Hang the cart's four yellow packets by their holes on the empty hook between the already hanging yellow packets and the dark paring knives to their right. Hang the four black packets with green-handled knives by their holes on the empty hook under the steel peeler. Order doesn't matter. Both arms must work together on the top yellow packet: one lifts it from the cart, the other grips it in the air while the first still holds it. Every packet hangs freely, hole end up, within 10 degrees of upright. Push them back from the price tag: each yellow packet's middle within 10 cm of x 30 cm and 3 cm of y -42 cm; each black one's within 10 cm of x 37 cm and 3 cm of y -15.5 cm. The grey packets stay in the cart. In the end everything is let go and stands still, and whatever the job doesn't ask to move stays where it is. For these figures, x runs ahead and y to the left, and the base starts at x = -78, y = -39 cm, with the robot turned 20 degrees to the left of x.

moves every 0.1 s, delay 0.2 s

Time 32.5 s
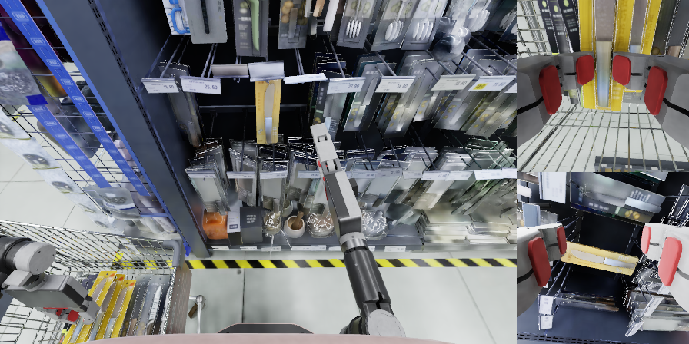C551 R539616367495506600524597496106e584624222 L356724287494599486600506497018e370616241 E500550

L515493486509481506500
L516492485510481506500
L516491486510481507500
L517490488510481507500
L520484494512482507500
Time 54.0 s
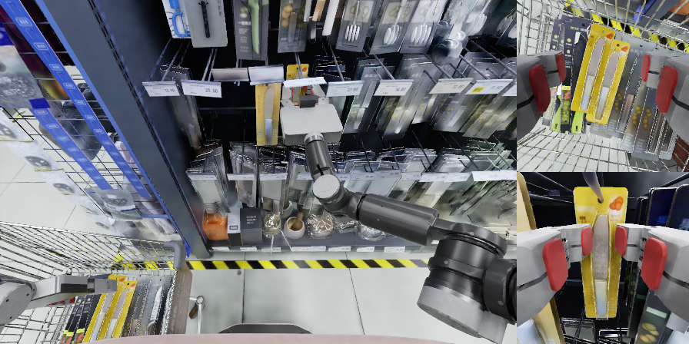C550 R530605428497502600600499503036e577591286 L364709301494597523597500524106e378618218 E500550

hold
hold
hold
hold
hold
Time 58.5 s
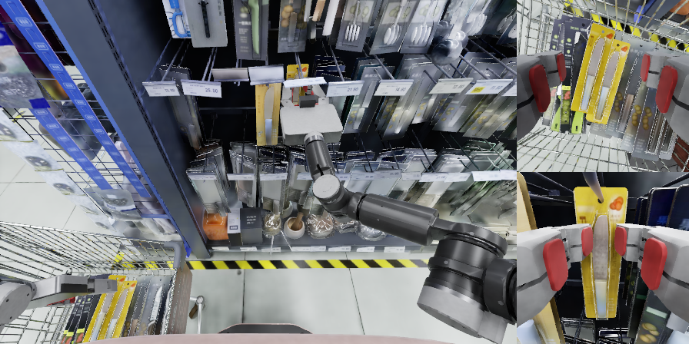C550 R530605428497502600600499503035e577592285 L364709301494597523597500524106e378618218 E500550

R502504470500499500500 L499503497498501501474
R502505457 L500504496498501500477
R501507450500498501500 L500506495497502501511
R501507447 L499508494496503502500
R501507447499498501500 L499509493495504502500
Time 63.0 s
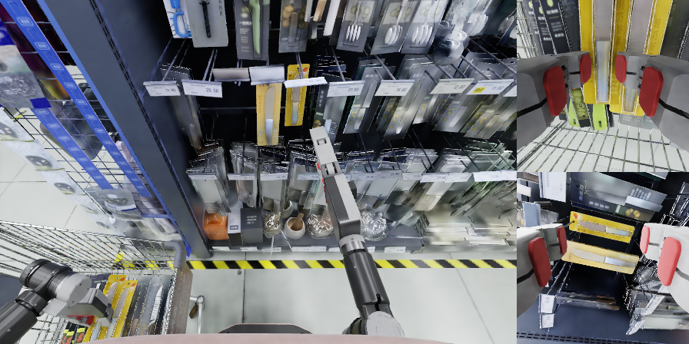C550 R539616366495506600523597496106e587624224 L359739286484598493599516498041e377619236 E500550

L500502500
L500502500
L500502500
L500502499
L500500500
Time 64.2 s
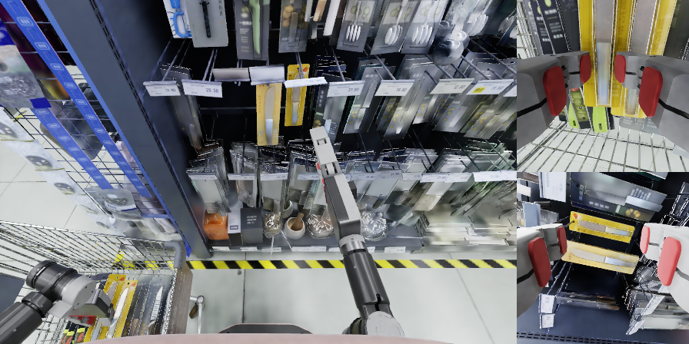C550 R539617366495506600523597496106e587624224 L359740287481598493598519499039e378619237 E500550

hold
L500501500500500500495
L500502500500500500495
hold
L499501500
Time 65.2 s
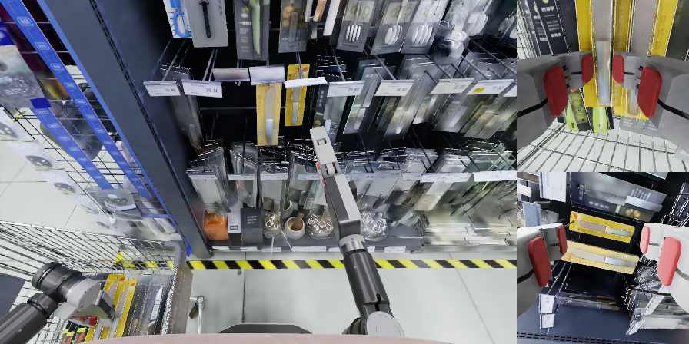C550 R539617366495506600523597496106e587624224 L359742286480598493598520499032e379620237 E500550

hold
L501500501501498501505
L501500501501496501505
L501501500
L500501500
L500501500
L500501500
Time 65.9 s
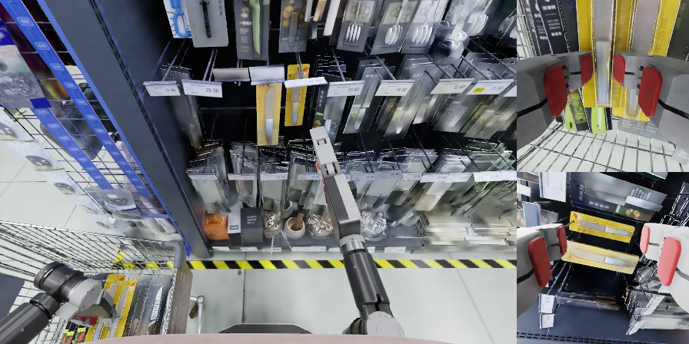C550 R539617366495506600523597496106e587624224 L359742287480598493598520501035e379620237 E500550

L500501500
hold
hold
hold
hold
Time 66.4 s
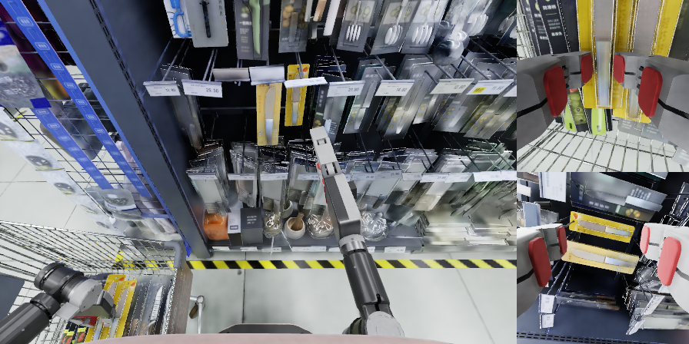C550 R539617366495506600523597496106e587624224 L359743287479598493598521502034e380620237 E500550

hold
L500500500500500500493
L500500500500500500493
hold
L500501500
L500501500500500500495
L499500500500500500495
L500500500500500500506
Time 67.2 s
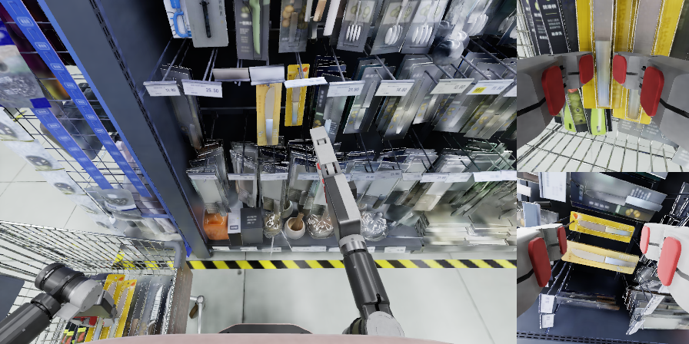C550 R539617366495506600523597496106e587624224 L359743287479598493598521502019e380620237 E500550

hold
L500499500
hold
hold
hold
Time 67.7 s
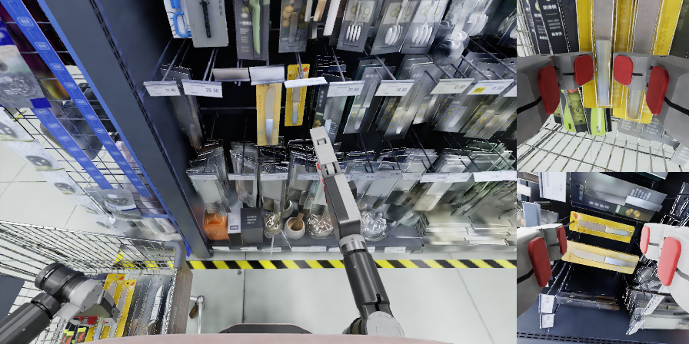C550 R539617366495506600523597496106e587624224 L359743287479598493598521502019e380620238 E500550

hold
hold
L500501500
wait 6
L500498500
L501497500
L501494498
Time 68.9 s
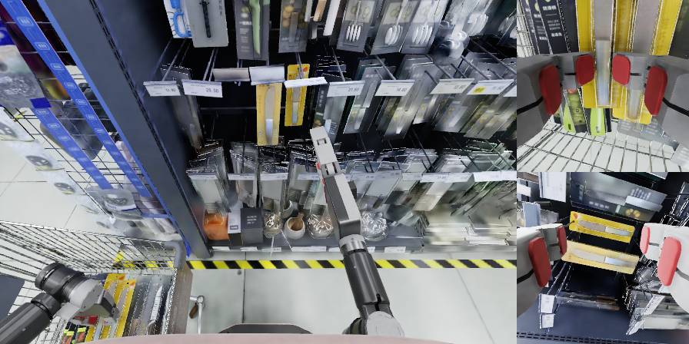C550 R539617366495506600523597496106e587624224 L359743287479598493598521502018e380620237 E500550

L501491496
L501484495
L502479494
L503476495
L503474496
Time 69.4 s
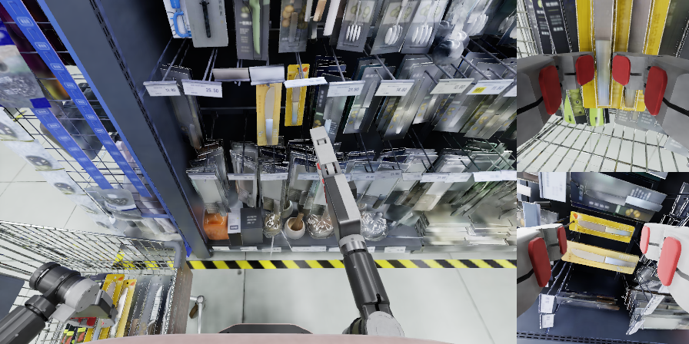C550 R539617366495506600523597496106e587624224 L361736285480598493598520503018e379620234 E500550

L502485498
L501497499
hold
hold
hold
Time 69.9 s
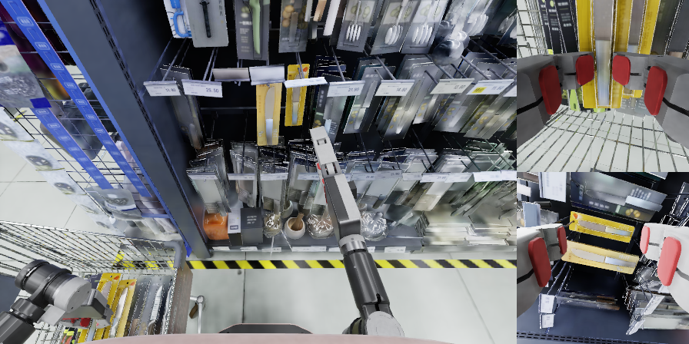C550 R539617366495506600523597496106e587624224 L362730284480598493598520503018e379620230 E500550

hold
L501497499502497500500
L503495497503494501500
L507490493506488502500
L510486490509482502500
L511485487510480501500
L512483488510480502500
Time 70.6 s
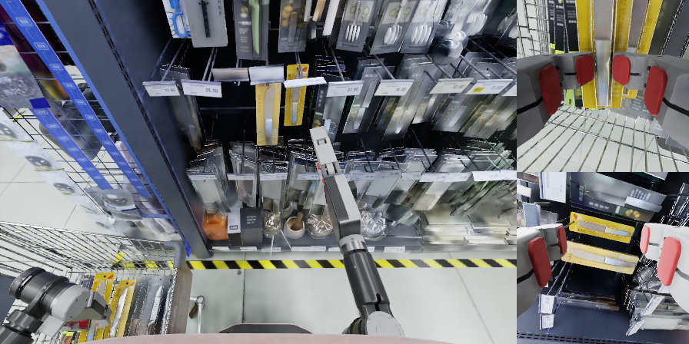C550 R539617366495506600523597496106e587624224 L364725281478598499595521521018e385620222 E500550

L514478492512481503500
L516475496513481504500
L519469502515483505500
L523464511517486506500
L524458519517490509500
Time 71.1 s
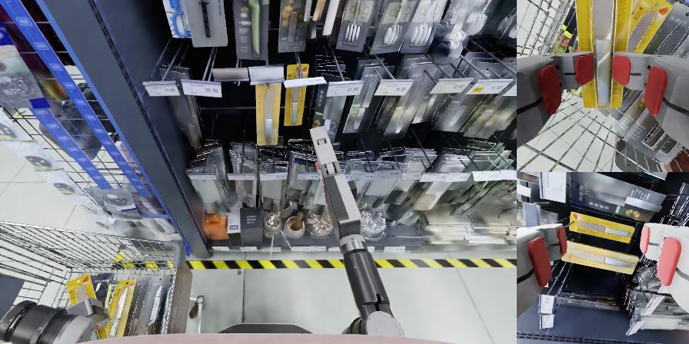C550 R539617366495506600523597496106e587624224 L369714279471595512581518556018e401619207 E500550

L523451527518493511500
L526451533517497510500
L529455534515501509500e503500499
L530456539513507508500e491507505
L532456543511512507500
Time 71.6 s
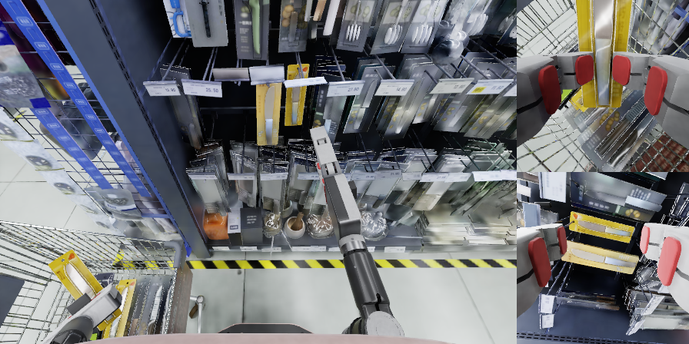C550 R539617366495506600523597496106e587624224 L383687294451578539568507573018e420613197 E500550

L533460543509514506500
L534463543508517505500
L533463544507518505500
L534463544506518506500
L537465543507518507500
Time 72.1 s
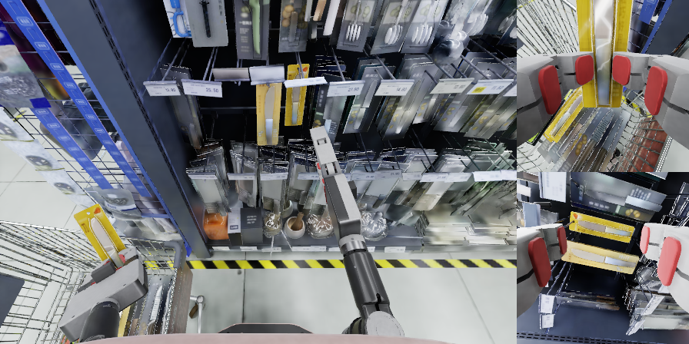C550 R539617366495506600523597496106e587624224 L399667315456565562584505554018e418616200 E500550

L540468542507518509500
L543472539506518512500
L545474537506518514500e505503513
L547479532506517515500e507501511
L548485529506516516500
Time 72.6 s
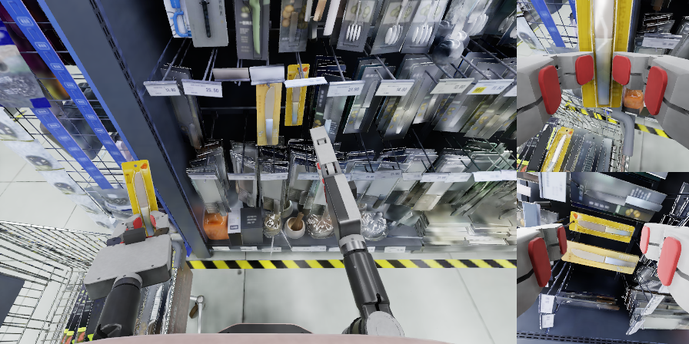C550 R539617366495506600523597496106e587624224 L425648340474548584596520519018e417620210 E500550

L547486528506515517500
L547485528506515517500
L547485528506515517500e505502519
L547484528507515517500e507501519
L546487526506514518500
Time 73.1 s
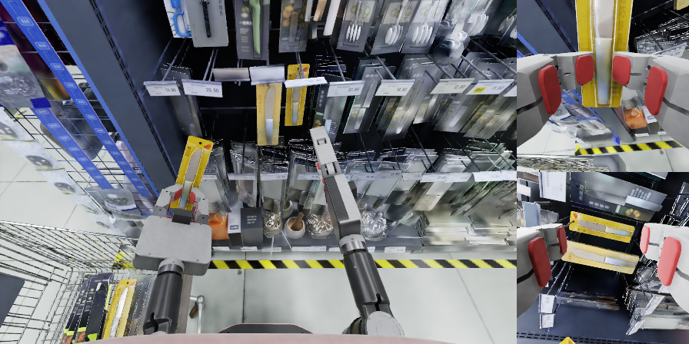C550 R538616366493506600523597496106e588624225 L448641353485533593589546498018e420622219 E500550

L544488524506512519500
L540488522508509520500
L536490519509507521500
L537492518508507522500
L537492518508507522500
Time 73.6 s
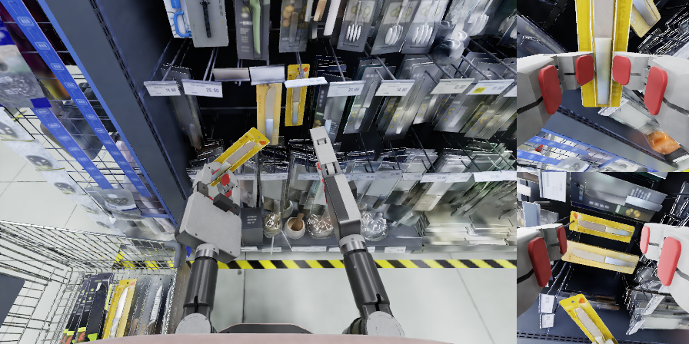C550 R538616366493506600523597496106e588624225 L471635366498517599564576488018e424621232 E500550

L535490518508507520500
L533491517507506519500
L523493512505504514500
L514495508503503508500
L507498504502501504500
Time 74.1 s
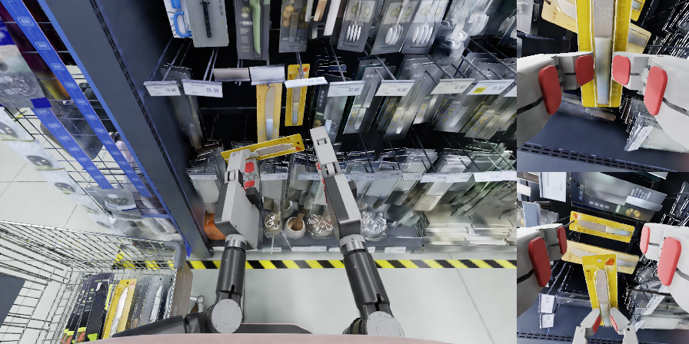C550 R538616366494506600523597496106e588624225 L490630375506503600528596496018e430617248 E500550

L501498501
hold
hold
hold
hold
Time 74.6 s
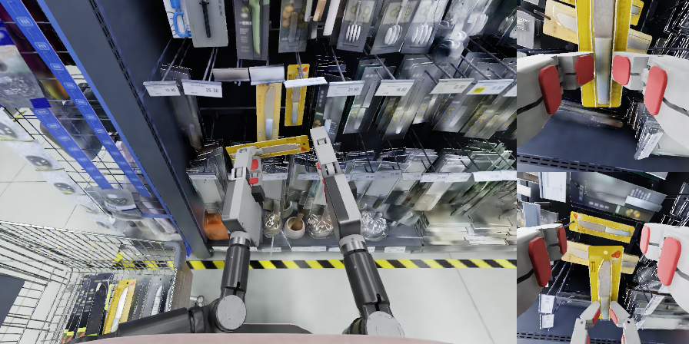C550 R539617366495506600523597496106e587624224 L493630376508501600524597497018e431615252 E500550

R493502502501501500483
R487504503501501500483
R472510506502501500500
R460512509503502500500
R458512512503502500500
R461510515503502500500
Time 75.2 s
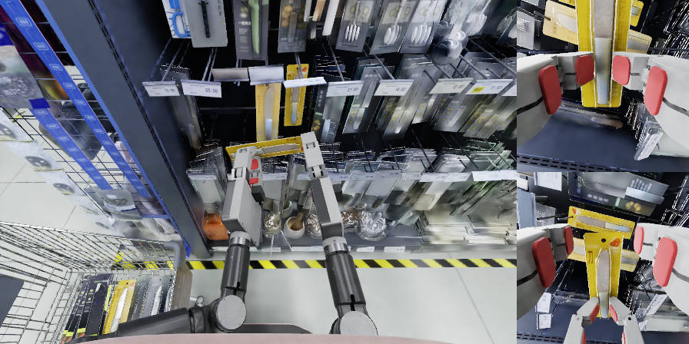C550 R528621368497503600523597498087e581622231 L493630376508501600524597497018e431615252 E500550

R476505515
R490502513
R499499510
R500500506e503498513
R500500503e503499511
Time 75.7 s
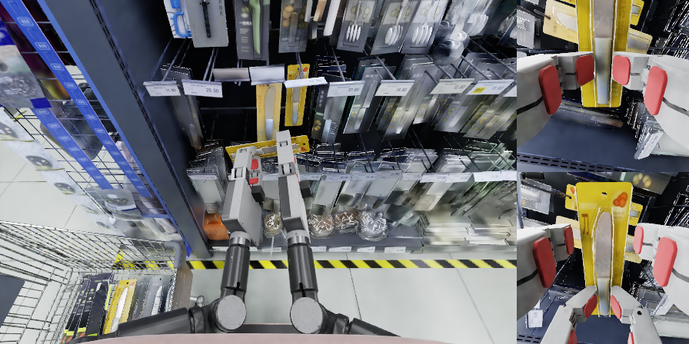C550 R517623376498500600523597501088e571617244 L492630376507501600524597497018e431615251 E500550

R498498501
hold
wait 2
R500501499501500500492
R499501499501500500492
R499500500500500500491
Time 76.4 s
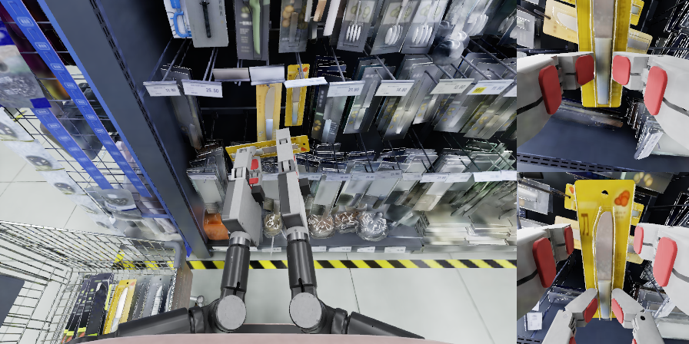C550 R517623376498500600522597501080e572617247 L492630376507501600524597497018e431615251 E500550

R500500500500500501493
hold
hold
hold
R500499501500500500492
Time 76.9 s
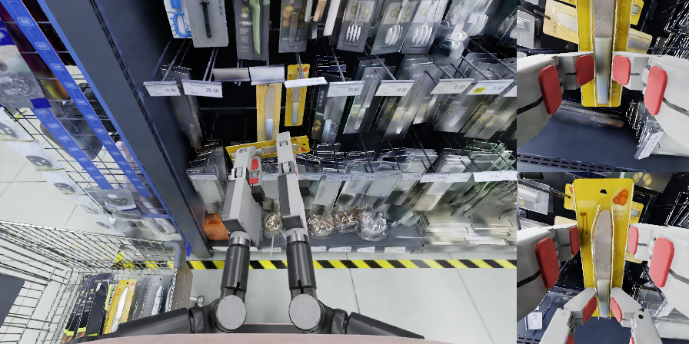C550 R517624376498499600522597501071e572617247 L492630376507501600524597497018e431615251 E500550

R500499502500500500492
R500500502500500500509
R500500502
hold
hold
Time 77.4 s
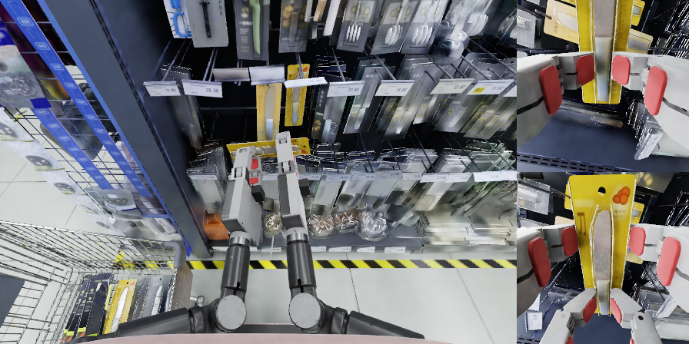C550 R517623377498499600522597501063e572617248 L492630376507501600525597497018e431615251 E500550

hold
hold
hold
hold
L501500500500501500535
L500500500500500500535
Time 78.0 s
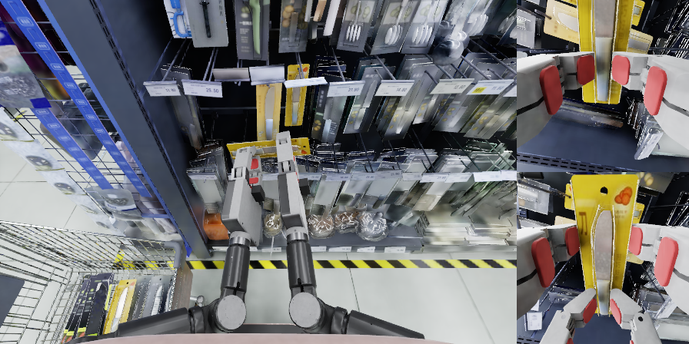C550 R517623377498499600523597501062e572617248 L492630376507501600525597497018e431615251 E500550

L499499499500500500509
L501500498
L500500494
L499500490500500500505
L492502484498499495505
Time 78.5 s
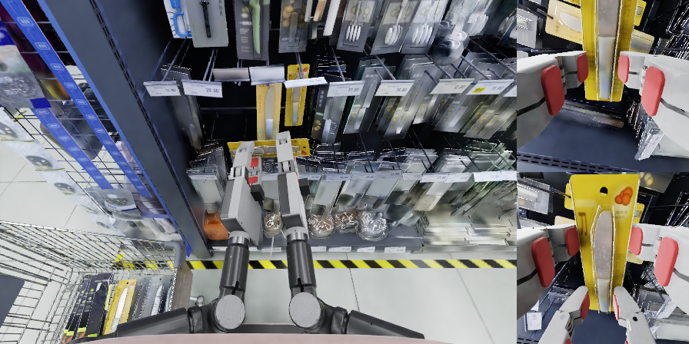C550 R517623377498499600523597501062e572617248 L492630375507501600525597497049e430616249 E500550

L486504480496497491500
L476506482494495486500
L468509485492494481500
R500498502500499497500 L465508486492494479500
R501497504500499494500 L465509486492494479500
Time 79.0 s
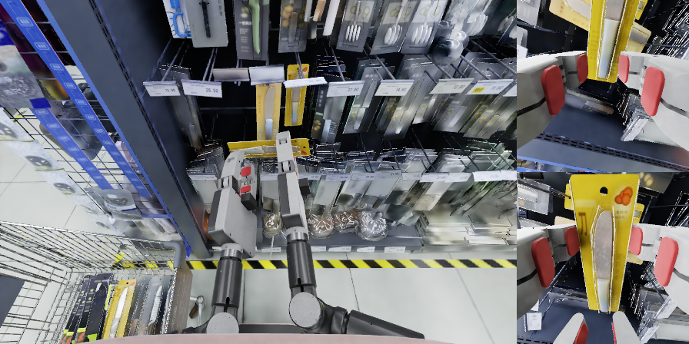C550 R518623376500499600523597501062e572617247 L482631367502508600544589492048e426620239 E500550

R504494507500497488500 L465509486492493479500
R504492510501495483500e521507505 L465508485493493479500e494500466
R505492511501495481500e522506507 L461509480494491479500e495498464
R505492512501494479500 L455514475493488480500
R505490513501494480500 L453514471493487481540
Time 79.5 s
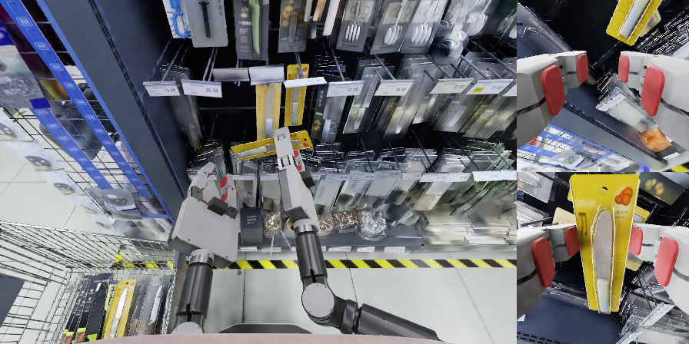C550 R519621380494500600543590502062e577619248 L466635360497521598575566488048e422622225 E500550

R505491512501494480500 L452514468494486481540
R506489513501494480500 L452515467494485482531
R506490513501495480500 L453515467494485482519
R506489512501495480500 L453516467494485482506
R506489512501495480500 L452517467494485482500
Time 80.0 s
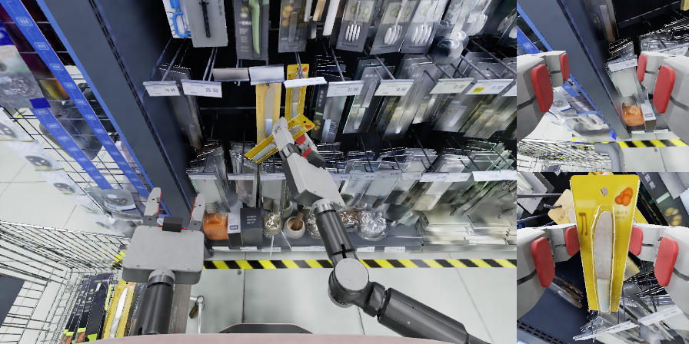C550 R521617387483504598575566510062e586621250 L439643344481537591594534506103e419619208 E500550

R507489511499497481500 L451522464494483484500e502485472
R506488509498499482500e490496507 L451528462493482486500e505484475
R505488506498501484500e485494509 L452535461492482489500
R504488505497502485500 L455539462491483492500
R504488505497502484500 L458543462491483494500
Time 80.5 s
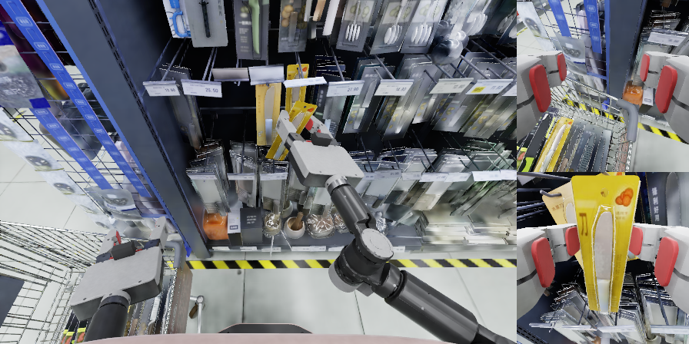C550 R526612393481513597593533514062e586619254 L412656326468555577594507534106e419612195 E500550

R505488504497503484500 L460545463491483496500
R505489508497503486500 L459548466488488496500e489508508
R503488512498502489500 L458549469486492495500e478513511
R501493513499501494500 L459544481485501492500
R500497513 L459542488484508489500
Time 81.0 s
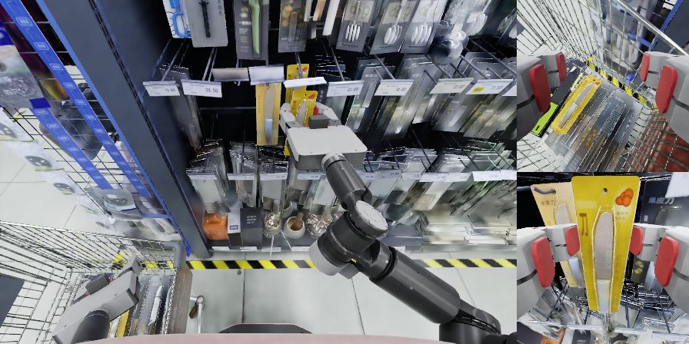C550 R529606396491524597600505508062e578613263 L390682305456573552581507558106e417612195 E500550

R500499509 L464532497486512489500
R500500505e505495510 L469526503487516489500
R500500503e506496509 L473522506488516489500
L475519507489515489500
L477512505493511493500
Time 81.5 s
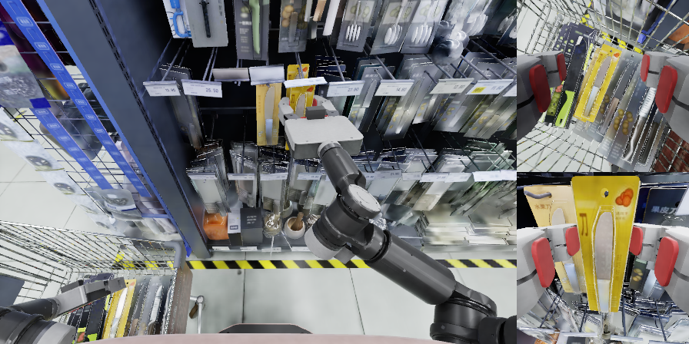C550 R528605401492525597600503508062e577609268 L372704300482593532592505538106e394618206 E500550

L486506505496506496500e478495517
L493501504499503499500e494499510
L499498504
L501498502
L501498502
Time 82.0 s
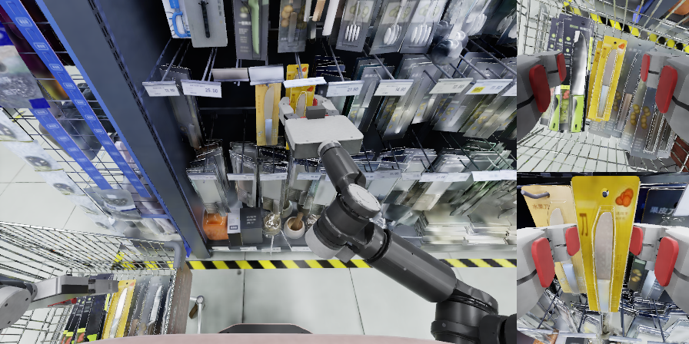C550 R529605401492524597600503508062e578609269 L364709301495597524597500524106e376617217 E500550

L500498502
L500499502
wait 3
R500500501
R499500502
R499500504
R499500506
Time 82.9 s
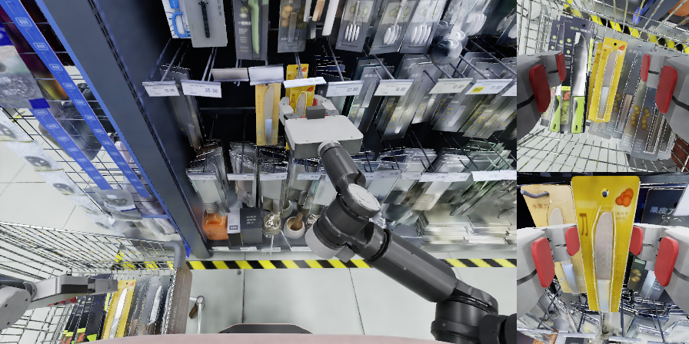C550 R528605401492524597600502508062e578609269 L364709302494597524597500524106e376617217 E500550

R500500507
R500500506
R500500504
R500500503e504496507
Re504497506
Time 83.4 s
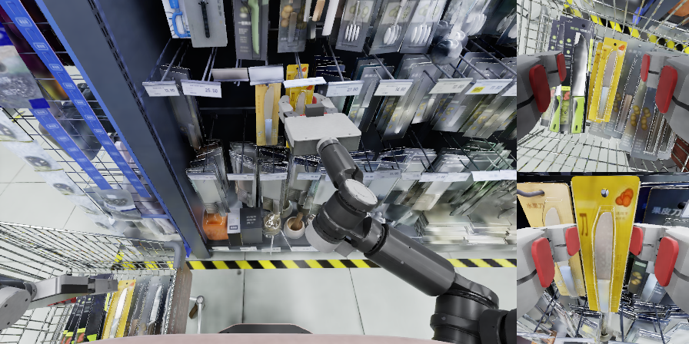C550 R529605404492524597600502508062e578608271 L364709302494597524597500524106e376617217 E500550

hold
hold
hold
R500501502
R500502503
R500503507501499500500
